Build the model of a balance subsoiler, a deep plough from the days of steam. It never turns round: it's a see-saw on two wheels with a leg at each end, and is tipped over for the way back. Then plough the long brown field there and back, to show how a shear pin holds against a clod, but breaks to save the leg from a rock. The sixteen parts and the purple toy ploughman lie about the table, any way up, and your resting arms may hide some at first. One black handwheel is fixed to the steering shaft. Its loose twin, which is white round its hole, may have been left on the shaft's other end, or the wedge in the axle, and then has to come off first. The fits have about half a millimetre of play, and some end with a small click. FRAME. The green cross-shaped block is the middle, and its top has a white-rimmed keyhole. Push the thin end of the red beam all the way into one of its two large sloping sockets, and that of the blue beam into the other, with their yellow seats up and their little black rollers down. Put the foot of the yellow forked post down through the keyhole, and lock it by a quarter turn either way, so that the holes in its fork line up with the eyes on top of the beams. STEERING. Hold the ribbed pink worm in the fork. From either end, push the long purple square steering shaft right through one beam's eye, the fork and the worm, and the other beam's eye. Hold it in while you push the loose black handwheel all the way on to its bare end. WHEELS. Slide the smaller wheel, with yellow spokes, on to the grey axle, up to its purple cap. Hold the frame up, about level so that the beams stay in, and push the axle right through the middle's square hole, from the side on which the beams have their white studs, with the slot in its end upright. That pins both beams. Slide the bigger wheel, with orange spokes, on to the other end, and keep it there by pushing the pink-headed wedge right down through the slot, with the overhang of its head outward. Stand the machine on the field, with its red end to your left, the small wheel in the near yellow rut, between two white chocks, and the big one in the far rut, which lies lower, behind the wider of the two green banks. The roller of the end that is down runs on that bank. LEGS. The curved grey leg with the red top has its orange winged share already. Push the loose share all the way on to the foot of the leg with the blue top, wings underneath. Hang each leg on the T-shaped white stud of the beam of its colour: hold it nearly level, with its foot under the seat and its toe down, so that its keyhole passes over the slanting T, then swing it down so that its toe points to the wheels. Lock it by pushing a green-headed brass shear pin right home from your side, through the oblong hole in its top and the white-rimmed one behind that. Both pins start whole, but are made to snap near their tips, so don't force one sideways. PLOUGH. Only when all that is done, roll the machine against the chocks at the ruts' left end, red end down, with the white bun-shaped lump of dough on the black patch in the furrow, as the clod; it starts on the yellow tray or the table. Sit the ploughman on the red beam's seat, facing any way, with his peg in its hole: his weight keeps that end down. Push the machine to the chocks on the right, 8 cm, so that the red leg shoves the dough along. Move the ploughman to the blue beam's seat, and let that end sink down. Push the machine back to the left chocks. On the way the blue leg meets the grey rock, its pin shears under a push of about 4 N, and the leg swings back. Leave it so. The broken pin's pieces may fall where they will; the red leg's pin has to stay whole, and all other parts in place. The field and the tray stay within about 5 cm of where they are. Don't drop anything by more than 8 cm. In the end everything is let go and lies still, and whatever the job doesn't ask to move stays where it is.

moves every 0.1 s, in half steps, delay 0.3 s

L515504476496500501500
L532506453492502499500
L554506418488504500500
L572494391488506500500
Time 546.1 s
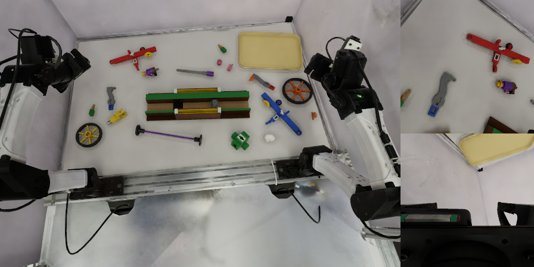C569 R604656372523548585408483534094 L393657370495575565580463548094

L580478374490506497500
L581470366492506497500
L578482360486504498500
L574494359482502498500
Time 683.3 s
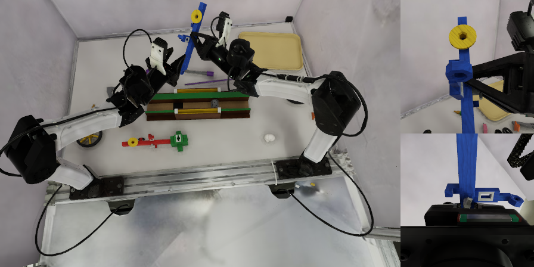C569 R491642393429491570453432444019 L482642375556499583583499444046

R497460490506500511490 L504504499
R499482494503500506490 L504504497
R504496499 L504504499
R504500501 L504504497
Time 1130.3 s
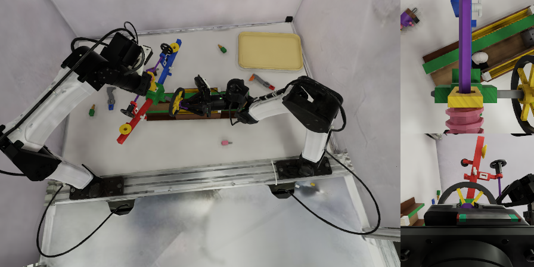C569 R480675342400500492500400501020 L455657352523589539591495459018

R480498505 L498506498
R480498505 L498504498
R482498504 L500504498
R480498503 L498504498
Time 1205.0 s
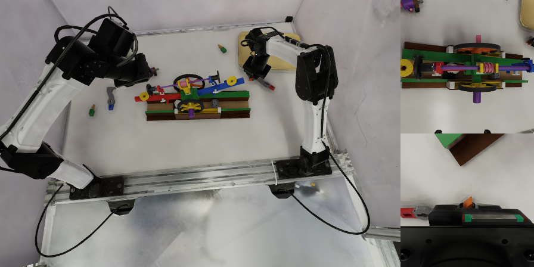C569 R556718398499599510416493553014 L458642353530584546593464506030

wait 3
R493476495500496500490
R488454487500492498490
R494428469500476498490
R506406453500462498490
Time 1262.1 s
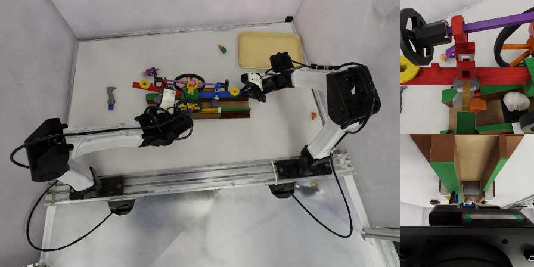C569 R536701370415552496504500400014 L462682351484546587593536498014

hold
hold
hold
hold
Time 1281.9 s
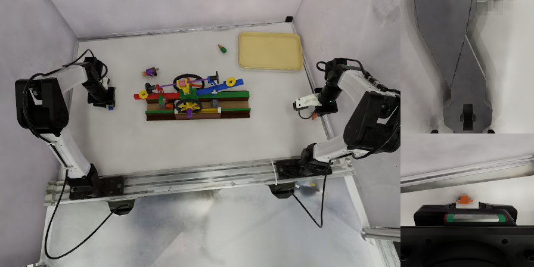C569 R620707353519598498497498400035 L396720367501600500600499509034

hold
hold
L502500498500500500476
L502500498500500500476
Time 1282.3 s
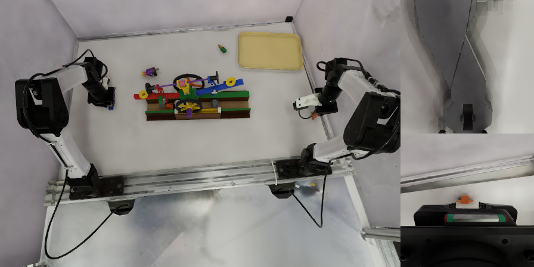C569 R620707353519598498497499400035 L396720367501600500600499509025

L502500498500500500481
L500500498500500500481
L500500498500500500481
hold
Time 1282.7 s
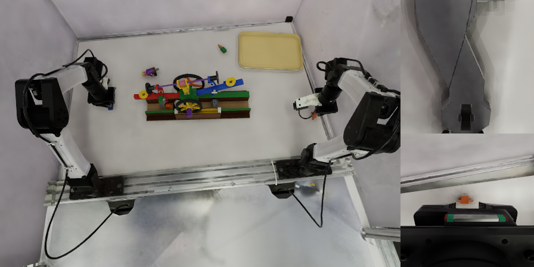C569 R620707353519598498497499400035 L396720367501600500600499509020

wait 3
L505470505502504500490
L508442513506508499490
L517420492504510497490
L525398476503512496490
L541378444505518495490
L555370416503524496490
L571380386503530496490
L578396362501532494490
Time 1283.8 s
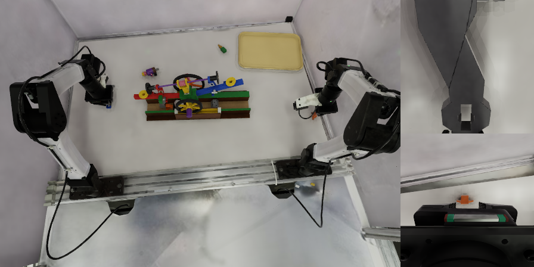C569 R620707353519598498497499400035 L397712365501600502600499506020

L596420360503540492490
L609436368505544489490
L630450388510550485490
L642460400513552480490
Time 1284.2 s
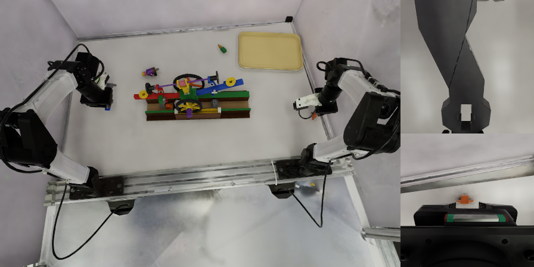C569 R620707353519598498497499400035 L407693351502600509600498492020

L644466400515550476490
L642470398512548472490
L657466420513536464490
L672464447511526458490
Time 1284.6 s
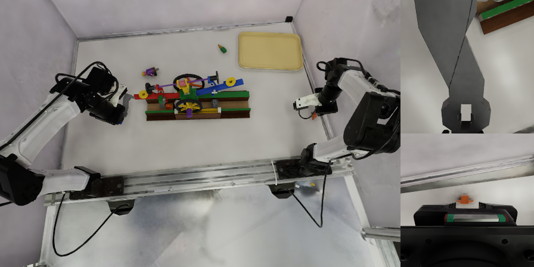C569 R620707353519598498497499400035 L427685333511598515593495463020

L689472481506506453490
L698480504501494449490
L708482519497482446490
L717474521496478440490
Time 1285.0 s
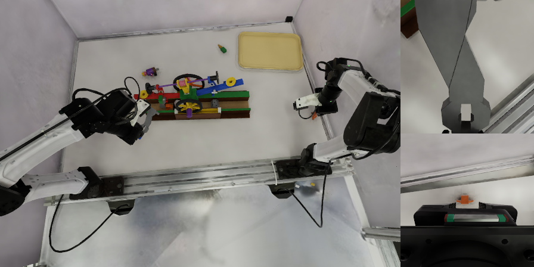C569 R620707353519598498497499400035 L448682318527595516579487440020

L724468514492476437490
L727466508489476435490
L727470508483472434490
L725474510477468432490
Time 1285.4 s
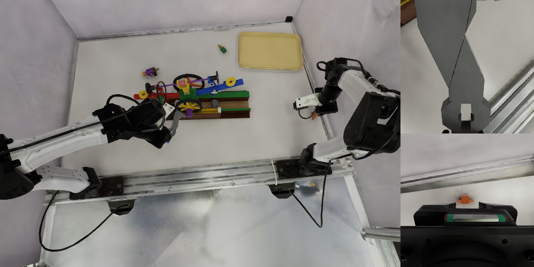C569 R620707354519598498497499400035 L473685317541590515578473444020

L722482519471462431490
L722484527466460430490
L718492531460458427490
L714498532456458425490
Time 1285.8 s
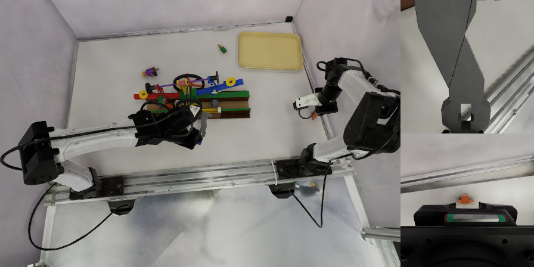C569 R620707354519598498497499400035 L504690316559580514577451460020

L684514530456460431490
L657526529457462437490
L626512519464470444490
L609492514471476447490
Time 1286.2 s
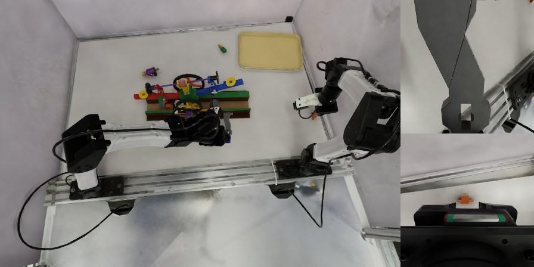C569 R620707354519598498497499400035 L530699321572568515569429488020

L586462507484486456490
L569444503493494463490
L553442501500498470490
L545450502501502476490
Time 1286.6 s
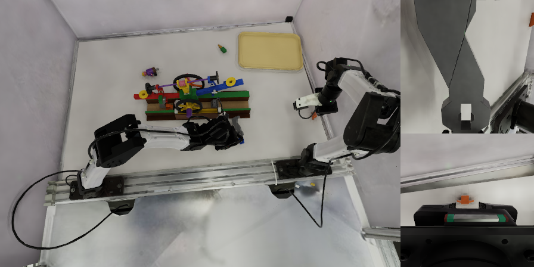C569 R620707354519598498497499400035 L540710323579560516559420510020

L538458499501502480490
L536462499504502483490
L532468498504504485490
L522482495503504490490
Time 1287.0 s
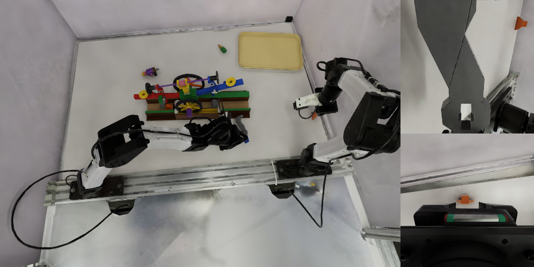C569 R620707354519598498497499400035 L543707324581555517554417513020

L510498497
L500506500
L498508500
L496502501
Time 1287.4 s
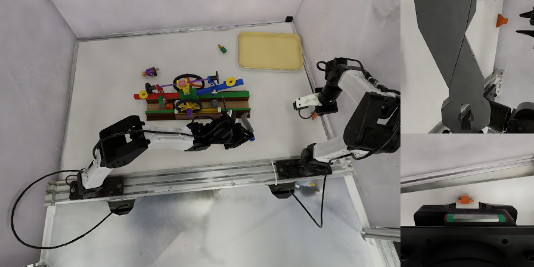C569 R620707354519598498497499400035 L547701324586549517547413511020

hold
L496502503
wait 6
R497512504501494504500
R493524509501488506500
R495534511501484506500
R499544506499482504500
R506554497496486501500
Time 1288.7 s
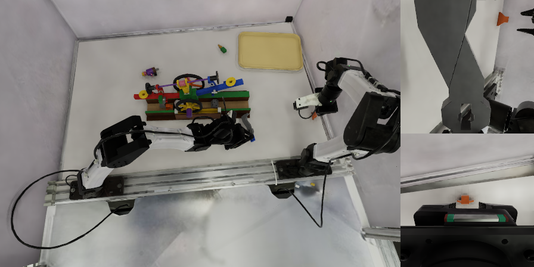C569 R620707354519598500498500400035 L548702323586549517547413511020

R511556488494490497500
R511554490494492497500
R511552490496494499500
R507540491496496499500
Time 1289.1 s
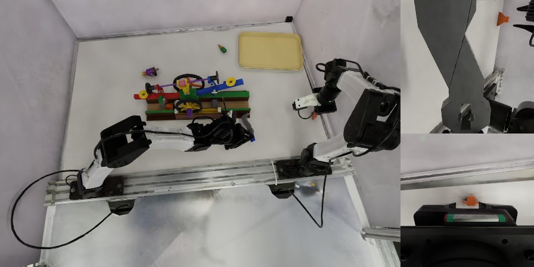C569 R620711356518598502503501400035 L548702323586549517547413511020

R505530489
R501520490
R500518488496496499500
R500518484494496499500
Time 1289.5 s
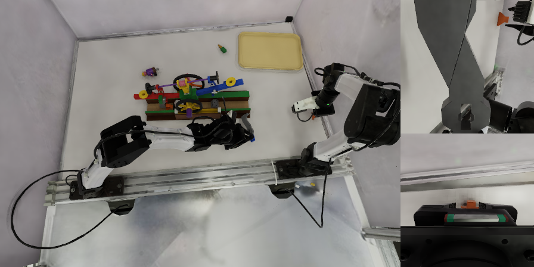C569 R621716357518598502504501400035 L548702323586549517547413511020

R500518482492496499500
R500516484492498499500
R501510490
R501506494
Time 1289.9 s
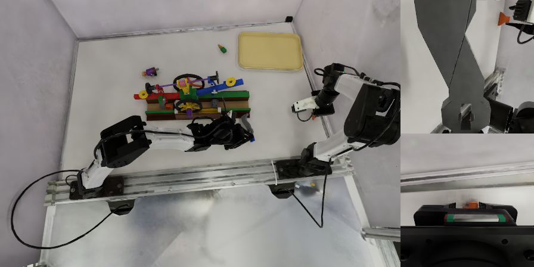C569 R621717356518598502505501400035 L547703323586549516548413511020

hold
hold
hold
hold
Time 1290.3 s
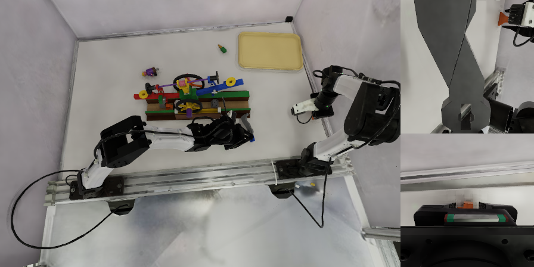C569 R621718355518598499506498400035 L547703323586549516548413511020

R500498500502500502491
R500498500502500502491
R500498500502500502482
R498498502502500502482
R498498502500500502483
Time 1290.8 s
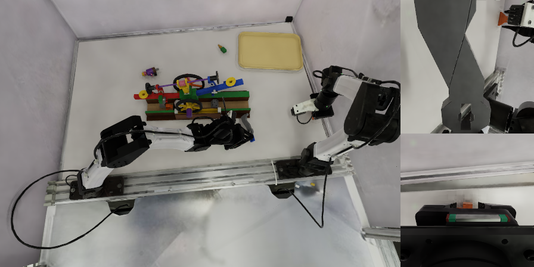C569 R621718355519598499506498400030 L547703323586549516548413511020

R494502499498500502487
R494502499498500502489
R496502499498500502494
R498502498498500502494
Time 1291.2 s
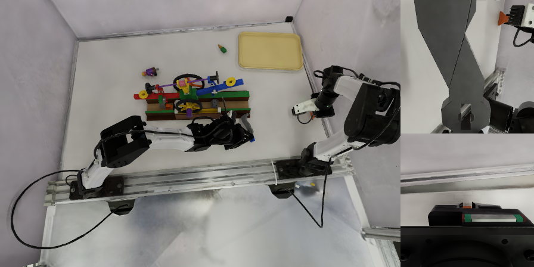C569 R622718355520598500506499400014 L547703323586549516548413511020

R500502498498500502494
hold
hold
hold
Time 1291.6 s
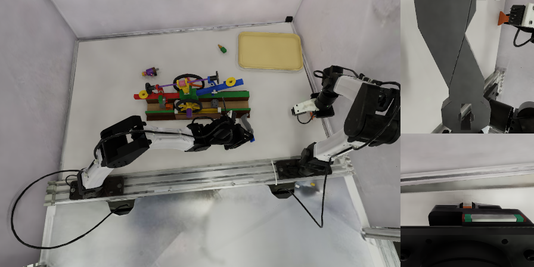C569 R622718355519598500506499400014 L547703323586549516548413511020

hold
R487474508504500501490
R478448517508500503490
R450428521512514511490
R427412530516528516490
R382422526512556531490
R349440514504582544490
R324448497489602554490
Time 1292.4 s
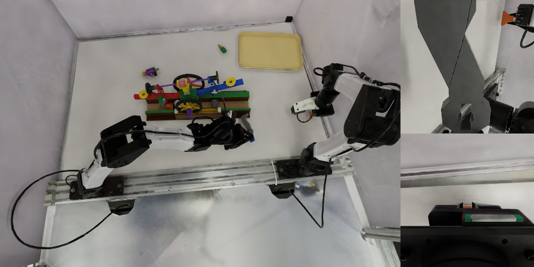C569 R617712357515599502504501400014 L547703323586549516548413511020

R315448488479616557490
R317442472465622553490
R317436460452626551490
R323428443439624540490
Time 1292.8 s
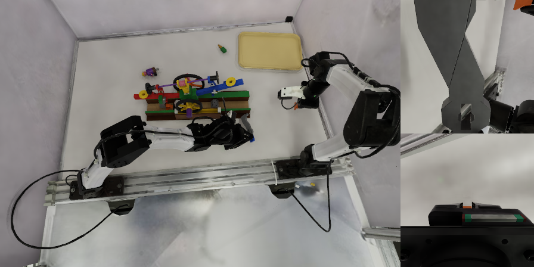C569 R597705359497600501477500403014 L547703323586549516548413511020

R327422432428622536490
R352436431425610524490
R374454430425598516490
R409484450443572508490
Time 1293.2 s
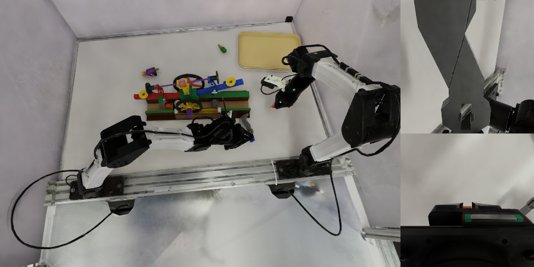C569 R571698353473596489435473429014 L547703323586549516548413511020

R429506467462550505490
R456506486480530505490
R471506496492520503490
R482498502499512504490
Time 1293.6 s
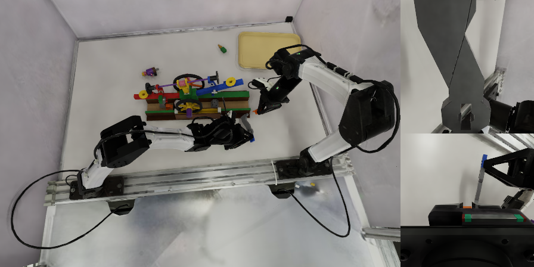C569 R553694342458587472416452474014 L547703323586549516548413511020

R484498504501508504490
R488496502
R488498500
R490498499
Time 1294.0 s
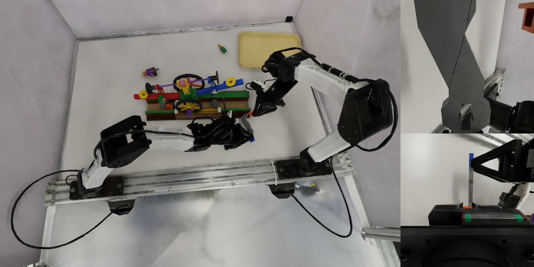C569 R550695341456585472415451482014 L547703323586549516548413511020

R494498499
R496496501
R500496502
R500496500
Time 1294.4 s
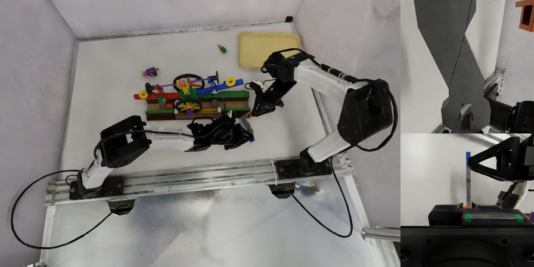C569 R549695341455585472415450484014 L547703323586549516548413511020

R502496500
R502496500
R502496500
hold
hold
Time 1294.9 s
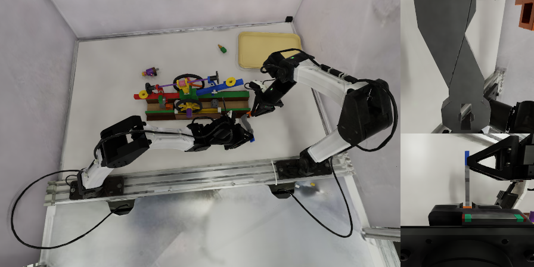C569 R549695341455585473415449484014 L547703323586549516548413511020

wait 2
L502496498500498502490
L502496498
L504492497
L508486497
L513480492
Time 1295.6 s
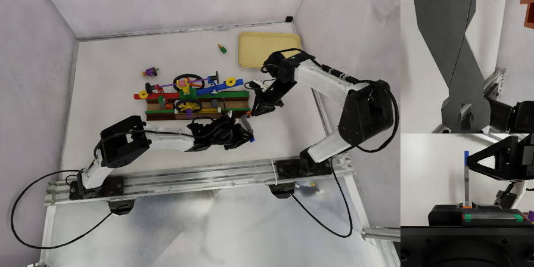C569 R549694342454585473415449484014 L547703323585549516548413511020

L518472487501500496490
L521470489
L519468493501498494490
L518468500501498494490
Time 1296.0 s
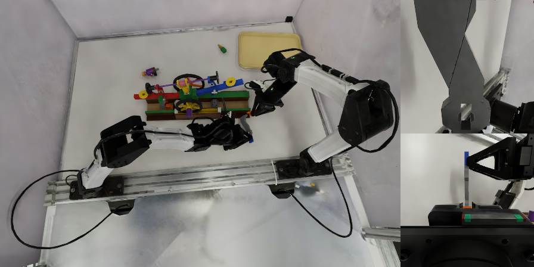C569 R549694341454585473415449484014 L547704323584552516550414511020

L516470502501498494490
L516470502501496494490
L516470502501496492490
L514472502501498494490
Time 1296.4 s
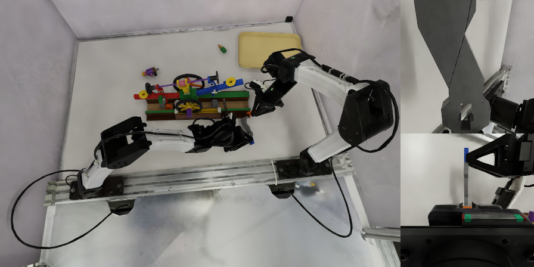C569 R549694341455585473415449484014 L547704321584552515551415511020

L508482501
L504490501
hold
hold
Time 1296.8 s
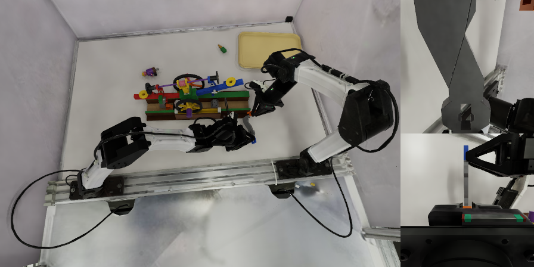C569 R549694341455585473415449484014 L549701321585550516549413511020

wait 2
L500502498
L501502496
L501500496
L504496497
L504494499
L506492501
L504492501
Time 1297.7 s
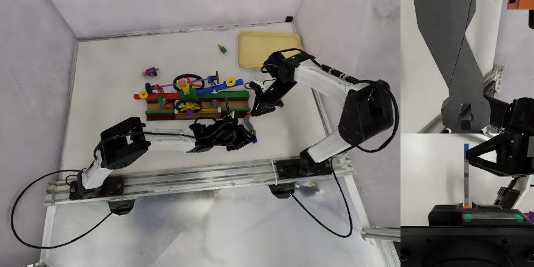C569 R549694341455585473415449484014 L549700321585550516548413511020

L506492501
L506492501
L506492501
L506492501
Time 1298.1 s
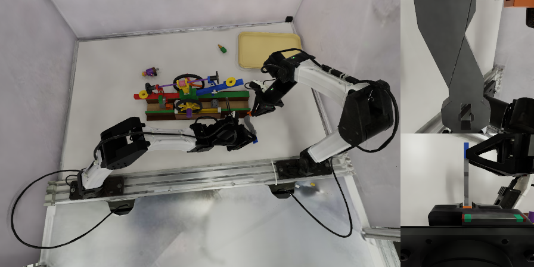C569 R549694341455585473415449484014 L550700321585550516549414512020

L506492501
L506492501
L506492501
L506492501
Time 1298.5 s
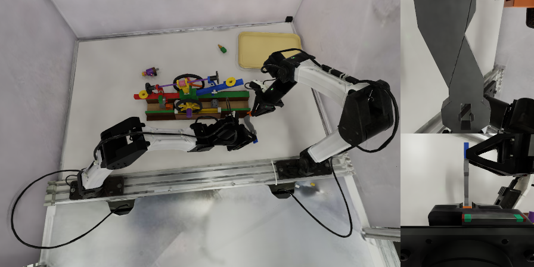C569 R549694341455585473415449484014 L550700321584551516550414512020

L504492501
L504492501
L504492501
L504492501
L504494501
L504494501
L504494501
L504492501
L504494501
L504494501
L504494501
L504494501
L504494499
L504494499
L504494501
L504494501
L504494499
L500500500500500500490
hold
hold
hold
L496502499
L494506499
L496504499
L496502499
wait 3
L496502499
hold
L496502499
L496502499
L496502499
L487520496495500509490
L485524496495500511490
L485522496495500511490
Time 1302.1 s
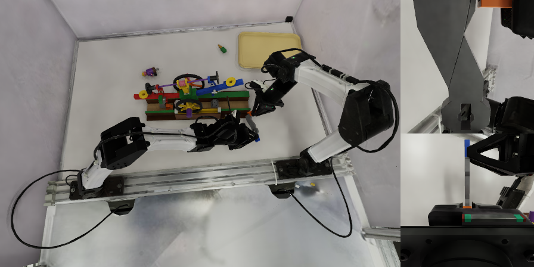C569 R549694341455585473415450483014 L551697322587547517546412510020

L485522496495500511490
L487522496495500511490
L487522496495500511490
L487522496495500511490
L490522497495500509490
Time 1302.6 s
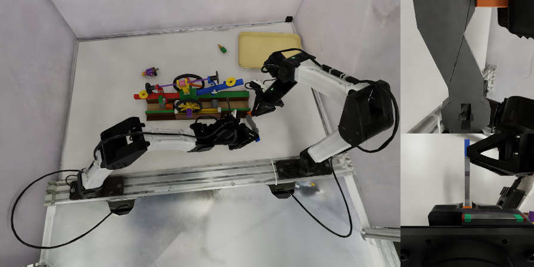C569 R549694341454585473415449484014 L551697322587547517546411510020

L490522497495498509490
L492522499495498507490
L492522499495498507490
L492522499495498507490
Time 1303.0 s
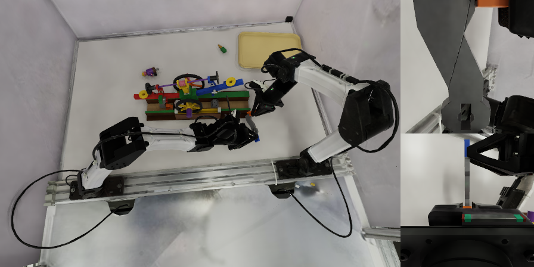C569 R549694341454584473416448484014 L550697321586547516547412509020

L494520499495498507490
L494520499497498506490
L494518499497500504490
L498510500
